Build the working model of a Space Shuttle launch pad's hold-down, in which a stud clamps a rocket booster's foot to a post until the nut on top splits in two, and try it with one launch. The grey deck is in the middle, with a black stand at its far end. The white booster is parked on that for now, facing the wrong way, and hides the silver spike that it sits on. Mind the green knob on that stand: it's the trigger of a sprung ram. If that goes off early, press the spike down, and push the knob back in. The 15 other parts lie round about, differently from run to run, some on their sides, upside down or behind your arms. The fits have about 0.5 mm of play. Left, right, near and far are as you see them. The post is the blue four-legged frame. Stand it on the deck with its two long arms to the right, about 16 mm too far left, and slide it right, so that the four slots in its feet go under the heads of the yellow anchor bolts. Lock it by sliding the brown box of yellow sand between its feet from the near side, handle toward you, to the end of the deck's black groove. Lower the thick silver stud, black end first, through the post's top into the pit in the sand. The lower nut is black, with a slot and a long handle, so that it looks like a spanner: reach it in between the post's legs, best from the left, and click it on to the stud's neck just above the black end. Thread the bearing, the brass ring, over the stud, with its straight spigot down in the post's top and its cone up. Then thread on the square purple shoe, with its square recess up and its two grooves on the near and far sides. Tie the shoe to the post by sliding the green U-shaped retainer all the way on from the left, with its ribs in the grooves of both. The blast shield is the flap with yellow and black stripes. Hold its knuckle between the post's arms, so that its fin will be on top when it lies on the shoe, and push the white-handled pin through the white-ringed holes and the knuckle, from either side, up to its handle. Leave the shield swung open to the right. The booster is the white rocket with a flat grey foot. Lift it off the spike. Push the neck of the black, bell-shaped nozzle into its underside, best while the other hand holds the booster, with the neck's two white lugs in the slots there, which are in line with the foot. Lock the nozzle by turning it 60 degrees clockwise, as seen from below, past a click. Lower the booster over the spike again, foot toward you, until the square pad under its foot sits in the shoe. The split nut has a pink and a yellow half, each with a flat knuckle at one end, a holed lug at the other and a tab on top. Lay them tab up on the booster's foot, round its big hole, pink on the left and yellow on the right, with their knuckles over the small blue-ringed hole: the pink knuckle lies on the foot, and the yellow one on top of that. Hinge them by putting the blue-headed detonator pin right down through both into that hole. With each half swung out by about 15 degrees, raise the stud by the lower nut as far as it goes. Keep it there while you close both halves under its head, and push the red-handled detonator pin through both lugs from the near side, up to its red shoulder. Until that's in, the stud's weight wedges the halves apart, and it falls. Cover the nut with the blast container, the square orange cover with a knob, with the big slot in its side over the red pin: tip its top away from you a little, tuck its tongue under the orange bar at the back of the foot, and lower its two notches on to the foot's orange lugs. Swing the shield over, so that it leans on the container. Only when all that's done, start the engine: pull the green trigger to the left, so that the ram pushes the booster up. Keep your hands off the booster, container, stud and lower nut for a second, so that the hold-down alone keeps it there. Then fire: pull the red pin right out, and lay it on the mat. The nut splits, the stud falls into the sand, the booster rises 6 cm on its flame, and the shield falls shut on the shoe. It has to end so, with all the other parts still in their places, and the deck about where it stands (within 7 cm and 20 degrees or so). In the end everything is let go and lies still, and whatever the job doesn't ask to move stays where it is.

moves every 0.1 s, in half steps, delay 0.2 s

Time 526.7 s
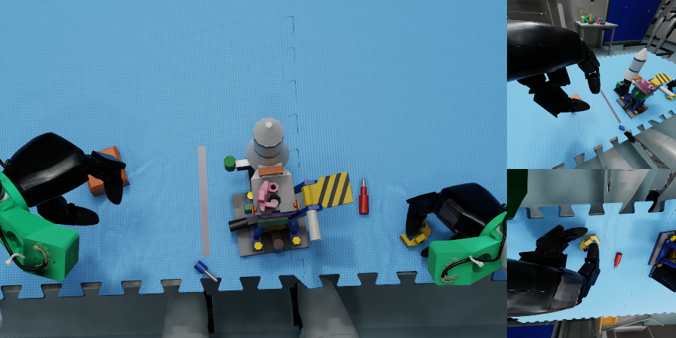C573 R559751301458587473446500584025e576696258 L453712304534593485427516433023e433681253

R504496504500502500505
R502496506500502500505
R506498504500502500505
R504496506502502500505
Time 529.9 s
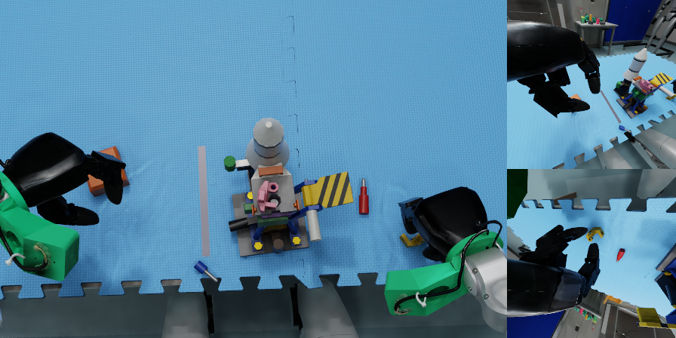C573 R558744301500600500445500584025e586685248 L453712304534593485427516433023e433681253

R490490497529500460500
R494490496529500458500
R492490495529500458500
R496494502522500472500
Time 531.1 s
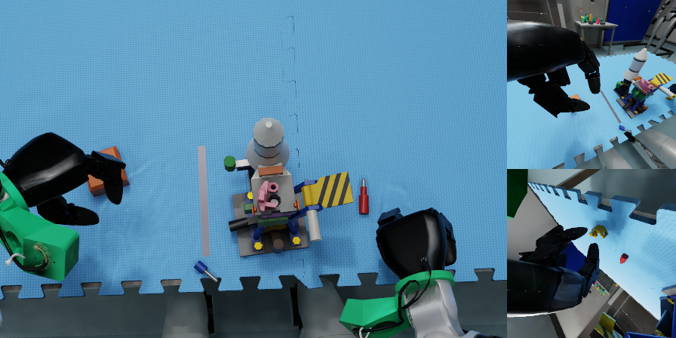C573 R556745300541587527446499584025e581695249 L453712304534593485427516433023e433681253

hold
hold
R506506504
R510514507
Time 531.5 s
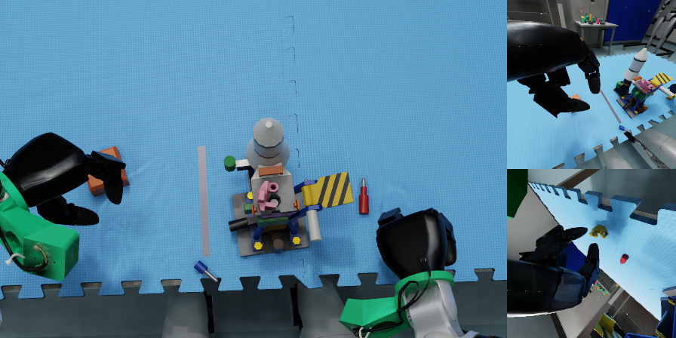C573 R557745300541587527446499584025e581695249 L453712304534593485427516433023e433681253

R510520507
R510518505
R510514505
R510514505
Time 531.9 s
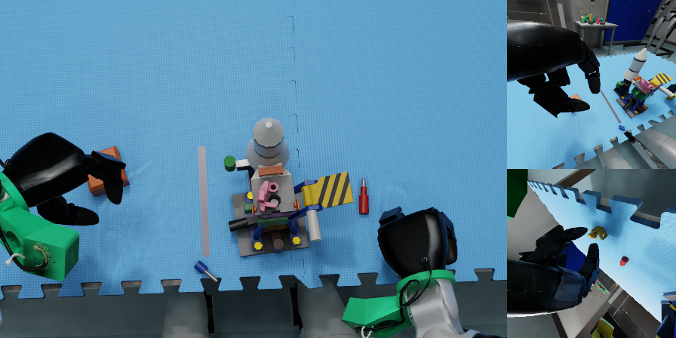C573 R557747301542586529445499584025e581696249 L453712304534593485427516433023e433681253

R510516505
R510516503
R506510500
R504504500
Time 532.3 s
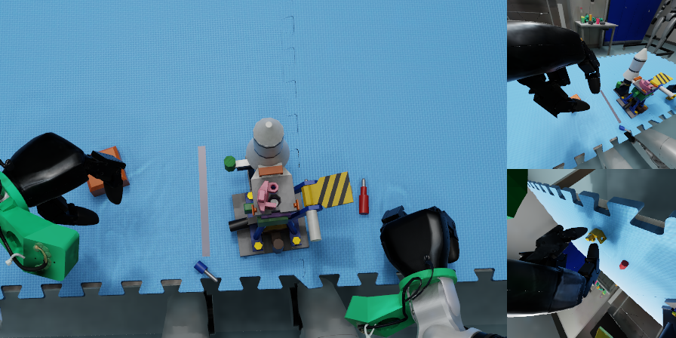C573 R559749302542586529445499584025e580697249 L453712304534593485427516433023e433681253

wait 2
R502502498
R502504498498504502500
R504504498
R502502500
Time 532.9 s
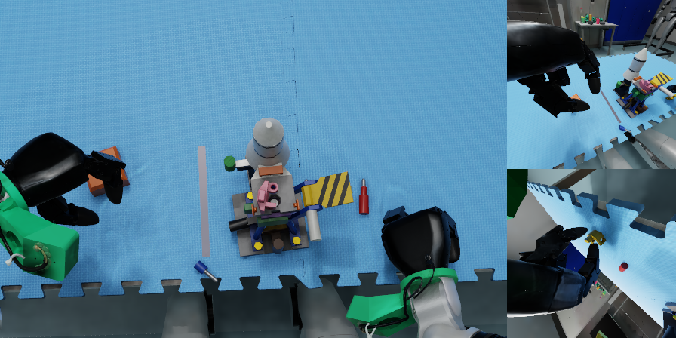C573 R559750302541587528445499584025e580697249 L453712304534593485427516433023e433681253

hold
hold
hold
R502500500498500502472
R502500500498500502472
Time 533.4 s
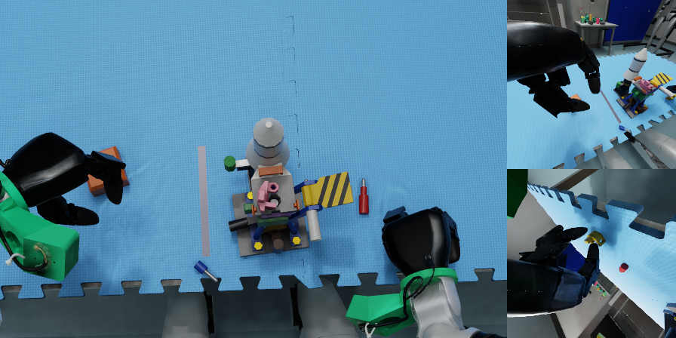C573 R560751302541587527446499584025e580697249 L453712304534593485427516433023e433681253

R500500500500500500484
hold
hold
hold
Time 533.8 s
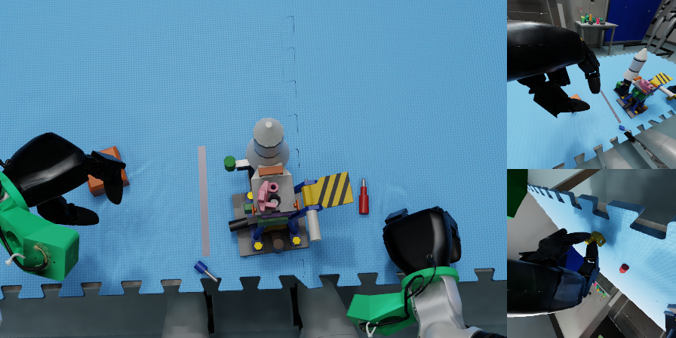C573 R560751302541587526447500584007e580697249 L453712304534593485427516433023e433681253

hold
hold
hold
hold
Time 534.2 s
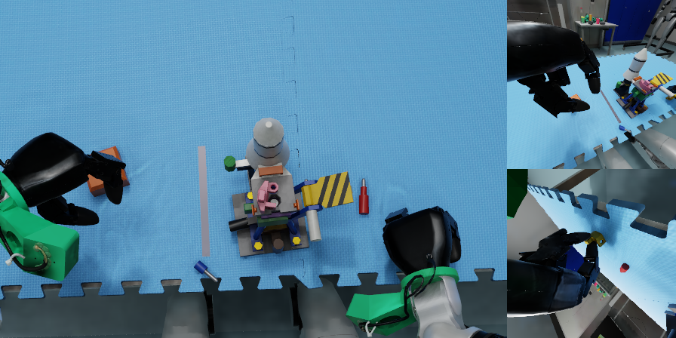C573 R560751302541587527447499585007e580697249 L453712304534593485427516433023e433681253

R500486500
R500470500
R500458500
R494454502
R494468504
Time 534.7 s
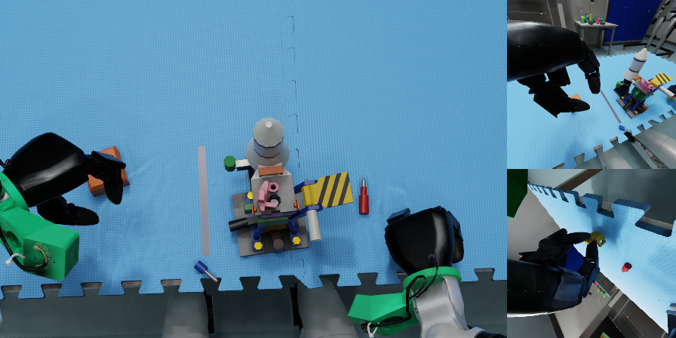C573 R560748301542587526447501585007e581696249 L453712304534593485427516433023e433681253

R496480506
R498490506
R499492508
R499492508
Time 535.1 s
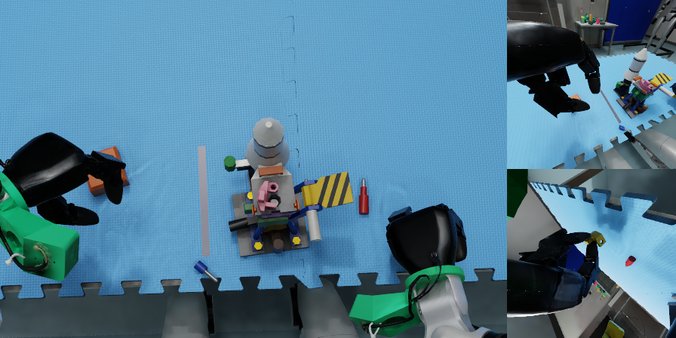C573 R560744301541587526446501584007e582693249 L453712304534593485427516433023e433681253

R502492506
R502494506
R500494506
R500494506
R500494506
R500494506
R500494506
R500494506
R500496504
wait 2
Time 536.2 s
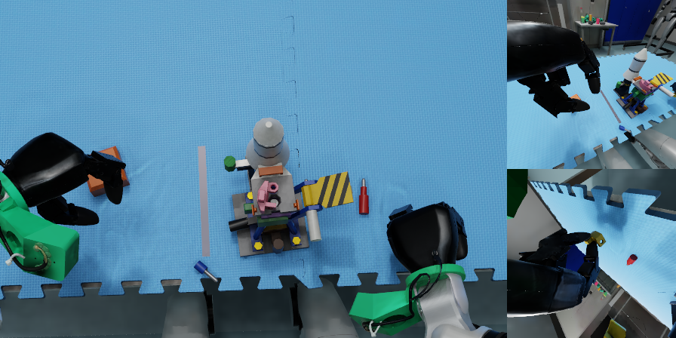C573 R560744302542587526447500585007e583692249 L453712304534593485427516433023e433681253

hold
R485470489500488500508
R470442476500478500500
R450426468500464500500
R440428469498458500500
R436434475498456500500
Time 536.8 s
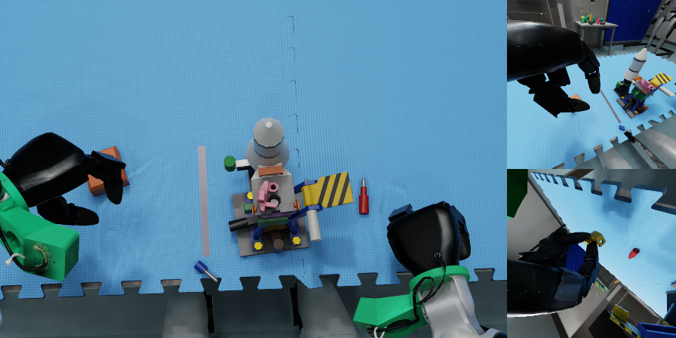C573 R558737300540586531440499580007e585688248 L453712304534593485427516433023e433681253

R437438479498456500500
R437446485498456500500
R437450489496456500500
R438458493494456500500
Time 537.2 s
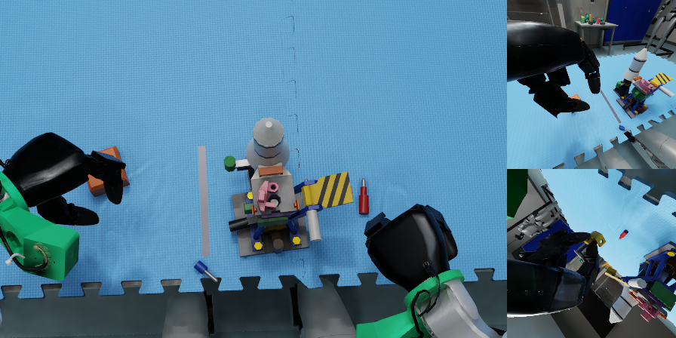C573 R548724297532586541421500562007e587679249 L453712304534593485427516433023e433681253

R442462496494458500500
R442468500494458500500
R444472502496458500500
R445478508494458498500
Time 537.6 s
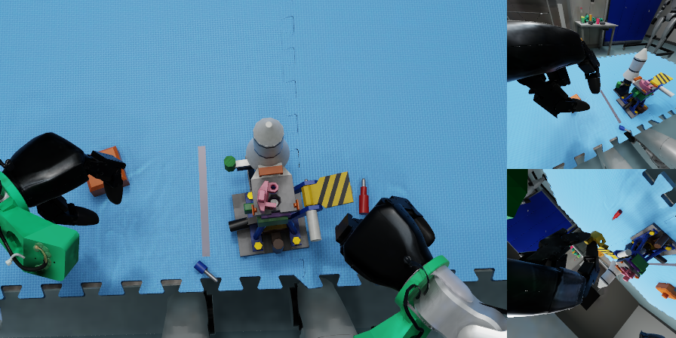C573 R537715297520585548408500539007e587673251 L453712304534593485427516433023e433681253

R445482512494458498500
R446486520494460498500
R448490524494460498500
R450494530496462498500
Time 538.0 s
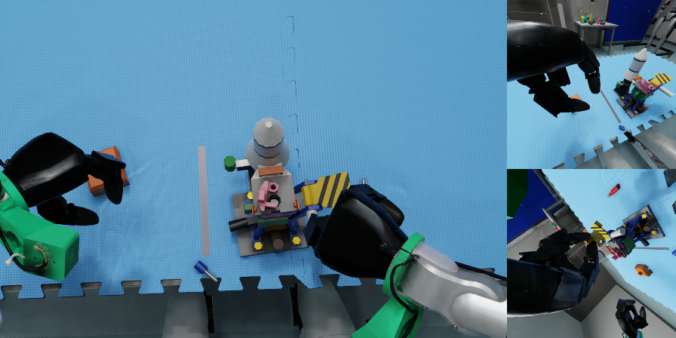C573 R526710299507585553401501512007e585672257 L453712304534593485427516433023e433681253

R451498534496462498500
R470504524494476498500
R478510524494482498500
R480512527496484500500
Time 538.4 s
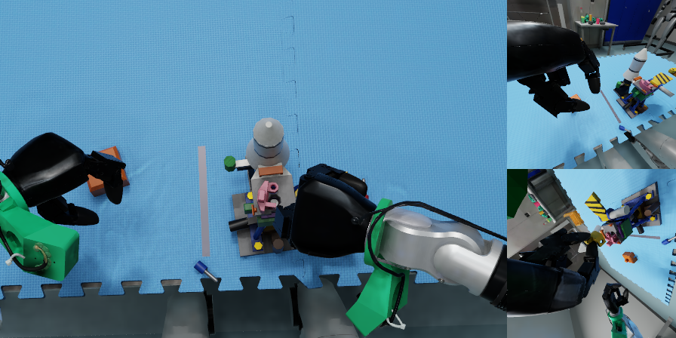C573 R516708304495585553401502487007e579674266 L453712304534593485427516433023e433681253

R476510530498484500500
R482510525498488500500
R491504517498494500500
R495506512
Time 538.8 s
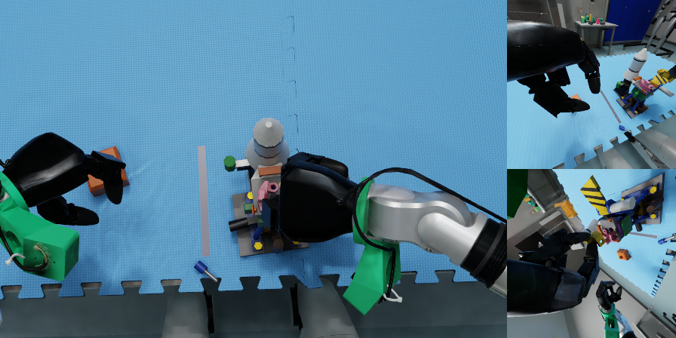C573 R512710307490585551403503475007e575675270 L453712304534593485427516433023e433681253

R495508510498498502500
R491508509
R493510512500498502500
R493510510
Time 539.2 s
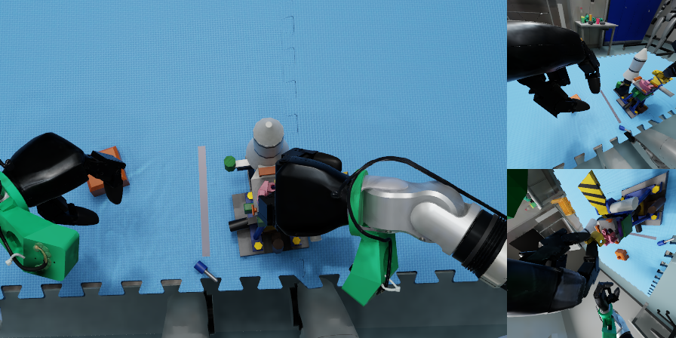C573 R511712309489586550404504472007e573676272 L453712304534593485427516433023e433681253

R493510510500498502500
R495506508
R498502504
R498498502
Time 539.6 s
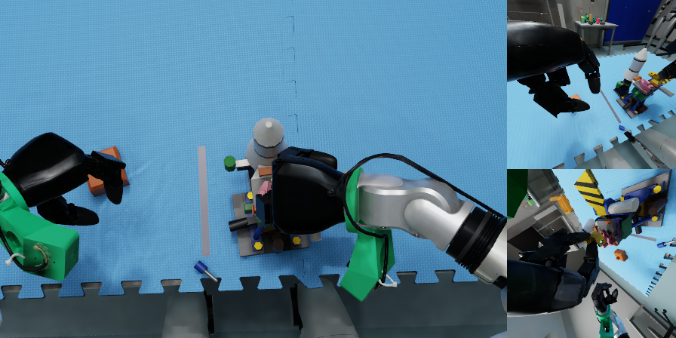C573 R510714310488585551405504470007e572677273 L453712304534593485427516433023e433681253

R496496502
R496496502
R496496502
R496496502
R496496502
R498496502
R498496502
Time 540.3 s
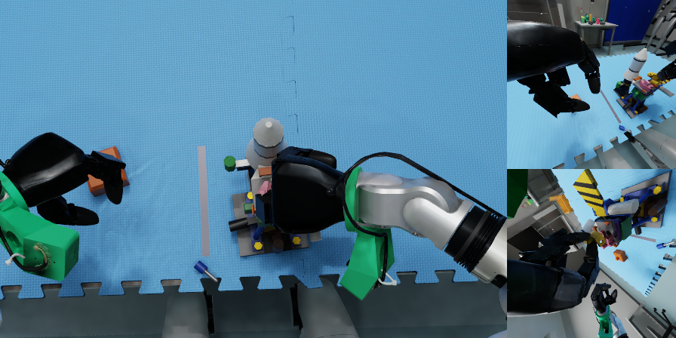C573 R510715310488585551405504470007e571677273 L453712304534593485427516433023e433681253

hold
R498496502
R498496500
R498496500
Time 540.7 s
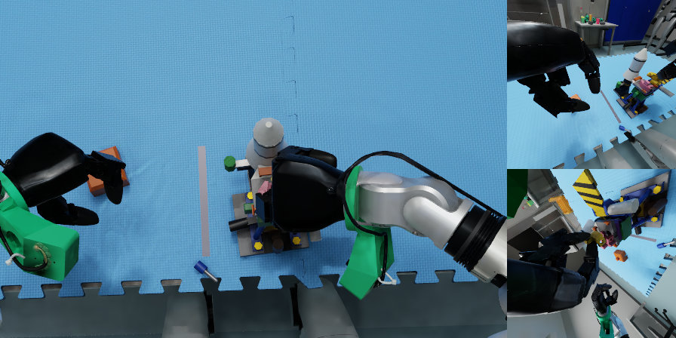C573 R510715310488586550404504471007e571677273 L453712304534593485427516433023e433681253

R498502500498500502500
R498508500
R500512500496498502500
R502516500
R502520500
R502520500496498498500
R502514500
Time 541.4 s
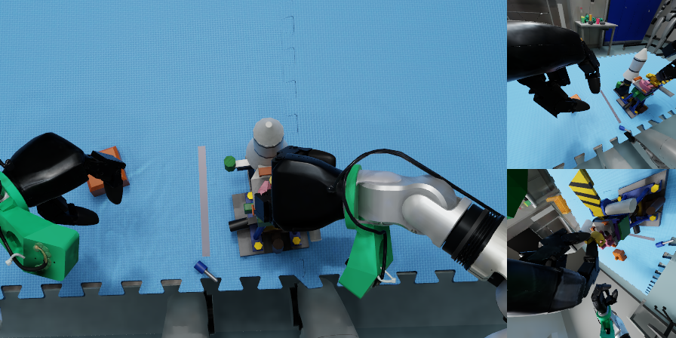C573 R510716310486587548405502470007e571678274 L453712304534593485427516433023e433681253

R504508500
hold
hold
hold
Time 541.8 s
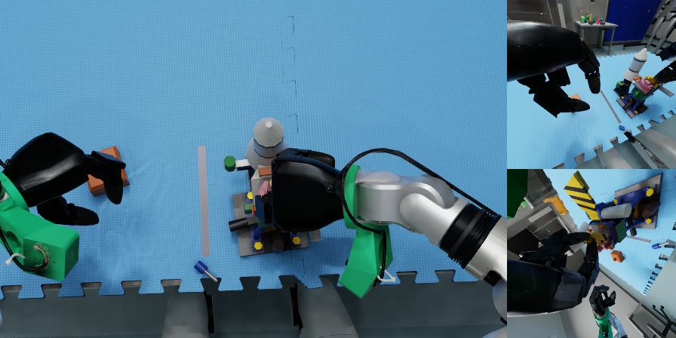C573 R510718310487588546405502469007e570679274 L453712304534593485427516433023e433681253

R502502500
R502504500
hold
hold
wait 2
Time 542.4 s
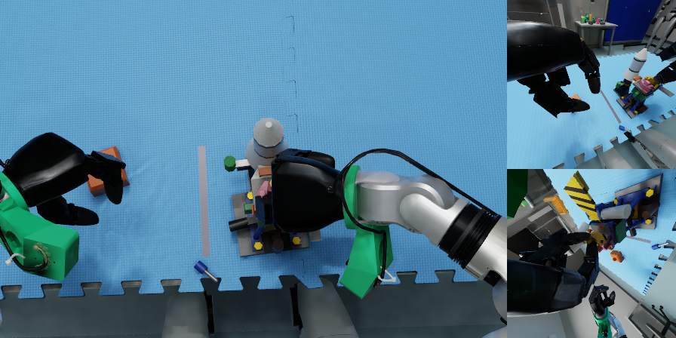C573 R510718310487587547405502469007e570679274 L453712304534593485427516433023e433680253

R500504500
R500506500
R500508500
R500508500
R500508500
R500508500
R498508498
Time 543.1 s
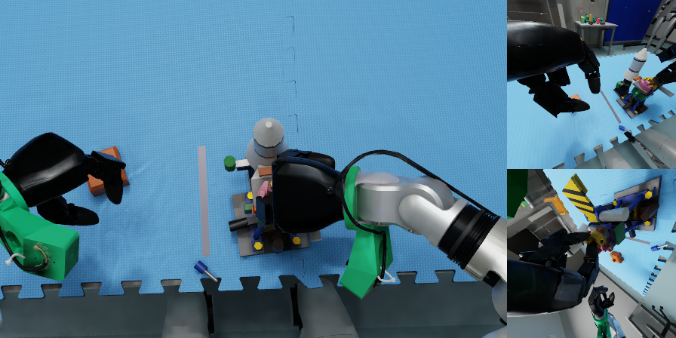C573 R510720310487587547405502469007e570679274 L453712304534593485427516433023e433680253

R498508498
R500508498
R500508498
R500506500
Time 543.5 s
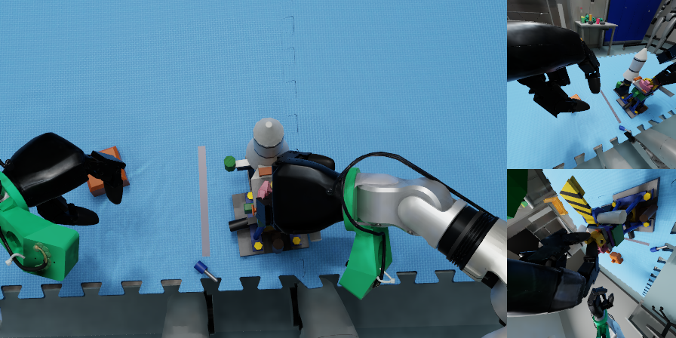C573 R510721310487587547405502469007e570680274 L453712304534593485427516433023e433680253

hold
hold
hold
hold
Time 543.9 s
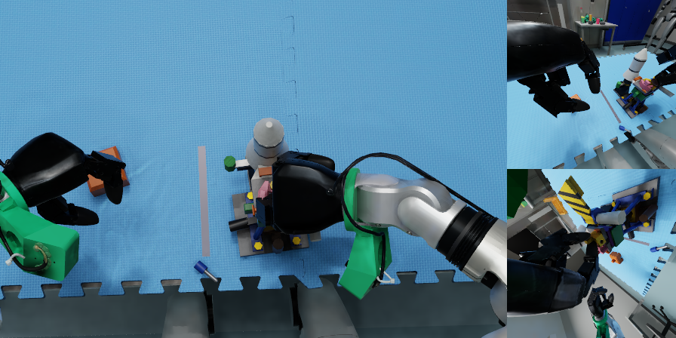C573 R510721310486587547405502469007e570680274 L453712304534593485427516433023e433680253

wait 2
R500502498500500498518
R500502498500500498518
R500502498500500498510
R498498498500498500508
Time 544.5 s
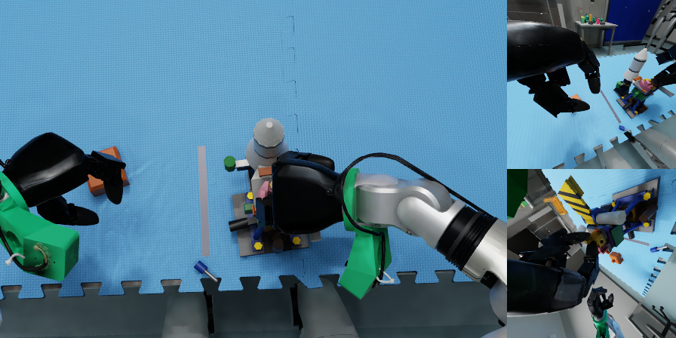C573 R510721310487587547405502469009e570680274 L453712304534593485427516433023e433680253

R498498498500498502507
R498498498500498502506
R498498498500500502506
R498498500500500500506
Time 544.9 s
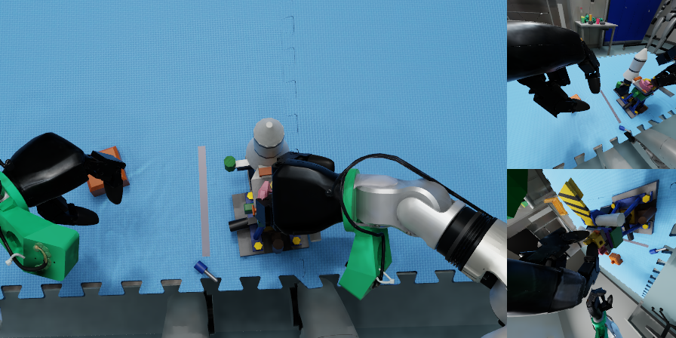C573 R510722310488587547405503469013e570680274 L453712304534593485427516433023e433680253

R498496500500500502505
R498492498500500502505
R498488500500500502505
R498488500500498502505
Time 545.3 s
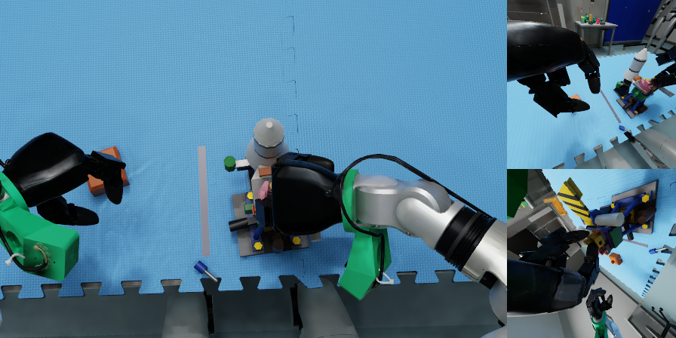C573 R510722310488587547405503469013e570680274 L453712304534593485427516433023e433680253

R498490500500498502505
R498490502500500502505
R496490502500500502505
R496490502500500502505
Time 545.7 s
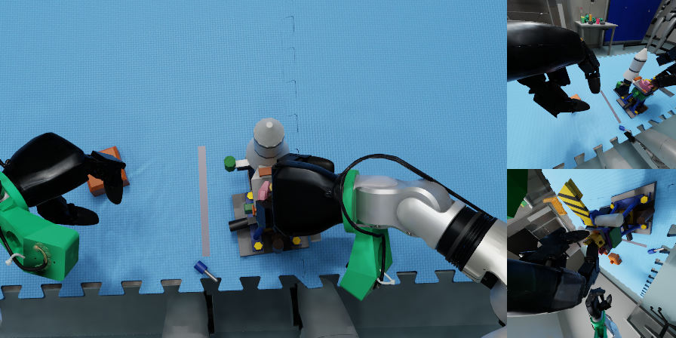C573 R510722310488588547405504469014e570680274 L453712304534593485427516433023e433680253

R496490502502500502505
R496490502502500504505
R496490502502500504505
R496490502502500504505
R498490502502500502505
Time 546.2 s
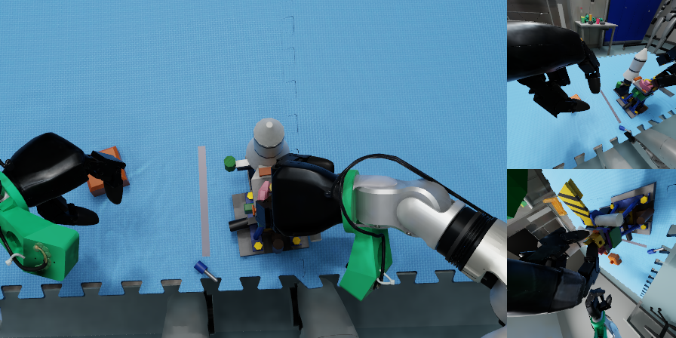C573 R510722310488588546405504469014e570680274 L453712304534593485427516433023e433680253

R498490502502500502505
R498490502500500502505
R498490504500500504505
R498490504500500504505
R496490502502500504505
